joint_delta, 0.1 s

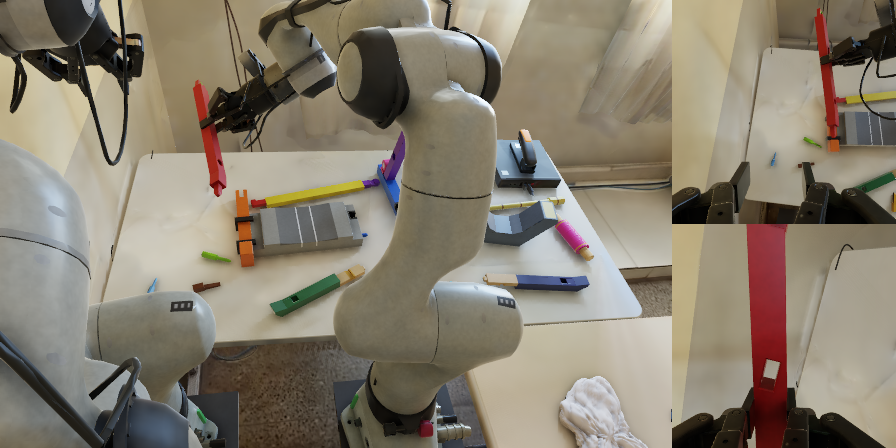R joints -6 27 21 -104 58 121 -39, 605 131 240, -7 84 -54, 22 -52 -83, 26. L joints 10 -63 -4 -139 -5 101 2, 312 223 530, 42 4 -90, 9 -100 0, 48. Camera -317 -1 922, 66 -13 -74, -12 -99 7

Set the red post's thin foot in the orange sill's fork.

R479504498480546472575474 L501500499497499501497501
